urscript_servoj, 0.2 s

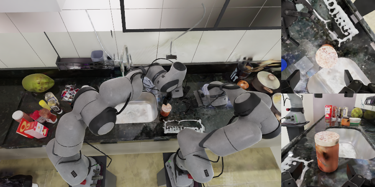R joints -77 42 40 -125 26 105 -148, 386 -351 85, -7 96 -29, 100 8 1, 88. L joints -47 29 -11 -89 6 117 68, 385 -262 207, -1 0 -100, -78 62 0, 88. Camera -146 -29 1158, 53 -4 -85, -5 -100 1
servoj([-1.3463, 0.7391, 0.6992, -2.1896, 0.4593, 1.8261, -2.5889]) # right
rq_move(0) # right
servoj([-0.8188, 0.4978, -0.1969, -1.5567, 0.1041, 2.0441, 1.1943]) # left
rq_move(0) # left

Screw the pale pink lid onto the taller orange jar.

servoj([-1.3576, 0.7467, 0.6995, -2.1577, 0.4526, 1.7976, -2.5651]) # right
servoj([-0.8181, 0.4839, -0.1971, -1.5726, 0.0984, 2.0450, 1.1728]) # left
